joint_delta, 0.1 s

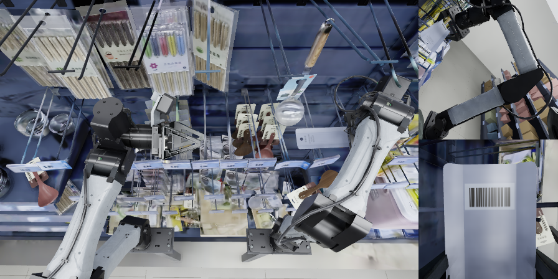R joints -34 82 95 -76 8 55, 251 -424 1107, 28 -36 -89, -96 -5 -28, 62. L joints -10 54 58 -7 83 -49, 165 30 1237, -5 -100 -1, -62 3 79, 98. Camera -102 -6 1707, 49 1 -87, 1 -100 -1

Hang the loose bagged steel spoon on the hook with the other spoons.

R496431453562408486495
